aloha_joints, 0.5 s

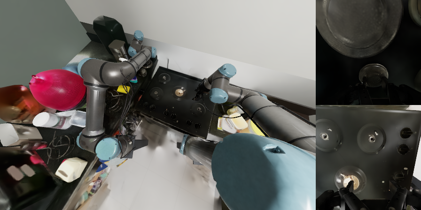R joints 73 -93 130 -127 -78 -89, 427 -241 196, 6 19 -98, -95 31 1, 83. L joints 76 -33 54 -118 -66 -72, 885 343 137, 21 37 -91, -87 50 0, 39. Camera 68 8 855, 36 7 -93, 7 -100 -4
[1.333, -0.585, 0.943, -2.063, -1.150, -1.249, 0.45, 1.275, -1.626, 2.273, -2.218, -1.368, -1.552, 0.95]

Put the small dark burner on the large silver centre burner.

[1.333, -0.580, 0.948, -2.071, -1.150, -1.249, 0.28, 1.275, -1.626, 2.273, -2.218, -1.368, -1.552, 0.95]
